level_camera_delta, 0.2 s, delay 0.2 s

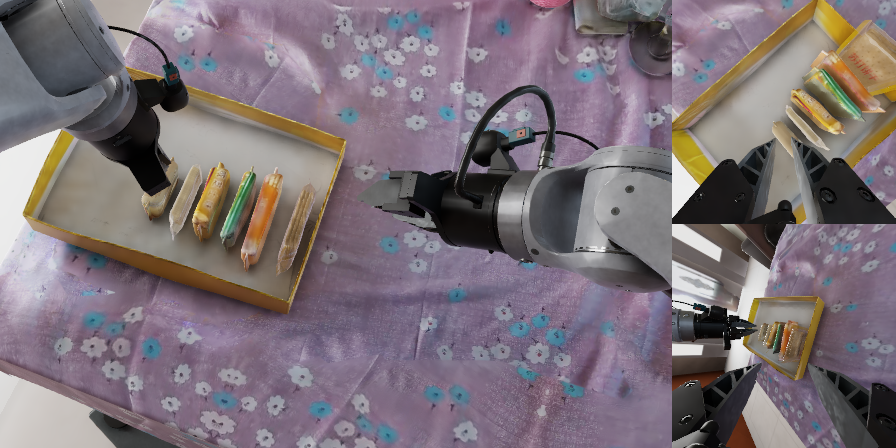R 77 681 306, -68 67 32, 71 71 2, 53. L -171 771 392, 15 98 13, 50 3 -86, 18. Camera 859, 4 92 39, 100 -4 0

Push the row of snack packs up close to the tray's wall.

R500500500500500500501 L492499501499534501499
